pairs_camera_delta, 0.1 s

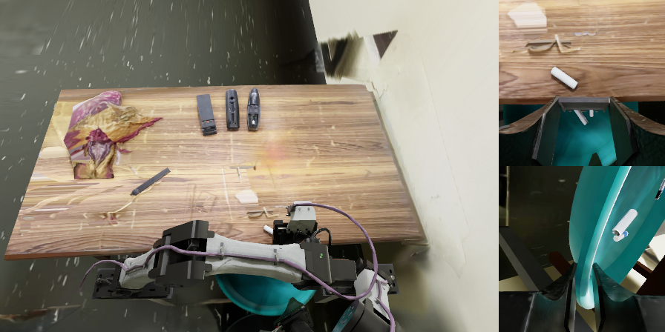R 131 421 894, -35 -12 93, -31 -92 -24, 16. L 105 181 784, -5 -43 90, 100 -1 5, 51. Camera 876, 2 -49 -87

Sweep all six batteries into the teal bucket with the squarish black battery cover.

R: position x=+0 y=+0 z=+0 grip=-15 | L: position x=-12 y=-26 z=+17 rotation rx=+0.0 ry=-0.6 rz=+0.0 grip=-41
